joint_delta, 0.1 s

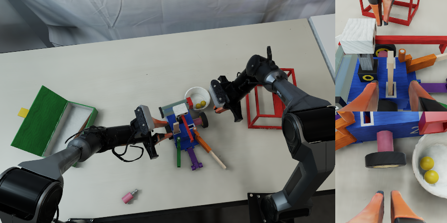R joints 2 112 -70 30 64 -109, 326 -186 80, -11 43 -90, 99 11 -7, 0. L joints -18 102 -40 76 -48 -38, 263 -5 119, 18 -86 -48, -98 -20 0, 27. Camera 9 -5 867, 39 -1 -92, -12 -99 -4

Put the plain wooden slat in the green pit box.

L492510493490507507499
